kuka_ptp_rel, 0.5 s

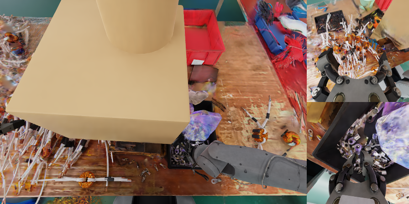R joints -29 -38 -12 -113 -28 28 48, 275 -144 45, 17 17 -97, 70 -72 -1, 12. L joints 103 -54 -145 -120 11 -32 -80, 351 447 393, 75 -31 -59, -37 -93 2, 121. Camera 197 24 802, 42 -1 -91, 0 -100 1

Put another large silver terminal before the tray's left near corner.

R: PTP_REL {A1 2.77, A2 3.18, A3 2.67, A4 -6.68, A5 0.36, A6 1.10, A7 5.64}
R: GRIP(0.0)
